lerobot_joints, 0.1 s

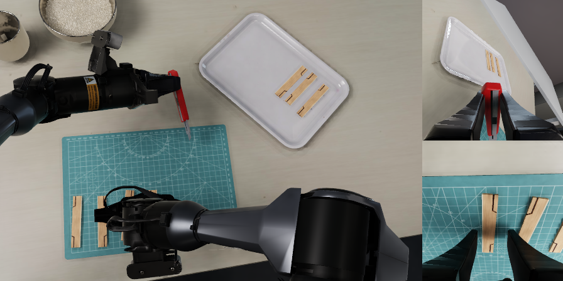R joints 77 109 -57 -18 41 -91, 160 -8 22, 23 -4 -97, 11 99 -2, 33. L joints -31 119 -68 72 -58 -94, 358 -68 109, 14 -95 -29, -57 -31 76, 16. Camera -2 -1 850, 31 -15 -94, -16 -98 10
{"right_j1.pos": 76.9, "right_j2.pos": 109.3, "right_j3.pos": -56.6, "right_j4.pos": -17.6, "right_j5.pos": 41.1, "right_j6.pos": -91.0, "right_grip.pos": 34, "left_j1.pos": -31.1, "left_j2.pos": 119.1, "left_j3.pos": -67.7, "left_j4.pos": 72.2, "left_j5.pos": -57.9, "left_j6.pos": -94.0, "left_grip.pos": 17}

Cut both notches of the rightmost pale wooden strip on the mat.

{"right_j1.pos": 76.8, "right_j2.pos": 110.1, "right_j3.pos": -55.7, "right_j4.pos": -18.1, "right_j5.pos": 40.1, "right_j6.pos": -89.4, "right_grip.pos": 35, "left_j1.pos": -31.1, "left_j2.pos": 119.1, "left_j3.pos": -67.7, "left_j4.pos": 72.2, "left_j5.pos": -57.9, "left_j6.pos": -94.0, "left_grip.pos": 0}
